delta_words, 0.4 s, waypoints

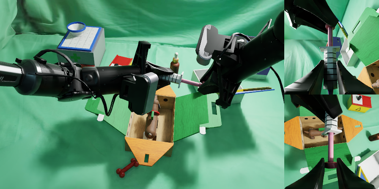R 153 359 413, -42 84 35, 30 -23 92, 18. L 65 360 438, 89 22 40, -13 96 -26, 20. Camera 575, 2 69 72, 100 -4 0

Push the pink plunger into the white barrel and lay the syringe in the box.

R right 9 down 1 tipright 1 close 18 L left 2 down 2 away 3 ccw 1 close 20
